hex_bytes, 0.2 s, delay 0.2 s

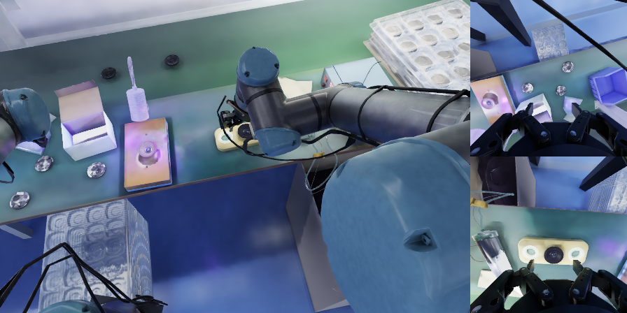R 3 705 513, -8 96 28, -97 0 -26, 87. L -506 589 393, -4 98 20, -100 -5 5, 88. Camera 751, -3 86 50, 100 4 0

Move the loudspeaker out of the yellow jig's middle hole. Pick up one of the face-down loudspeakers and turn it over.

8008008008008008000009618D491E83184B7C8000
